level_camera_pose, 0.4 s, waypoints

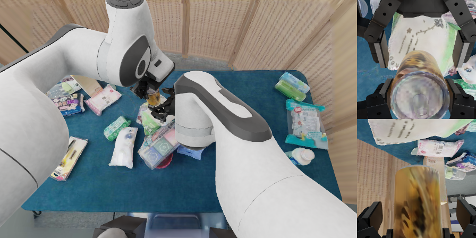R -79 591 311, -70 50 50, -58 0 -81, 75. L -102 560 330, 0 100 -1, -58 -1 -81, 50. Camera 848, -1 93 36, 100 1 0
R480648328430550550442500419075 L474640333500600499442499419050

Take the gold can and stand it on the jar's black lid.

R475651332430550551442500419075 L475640333500600499442499419010
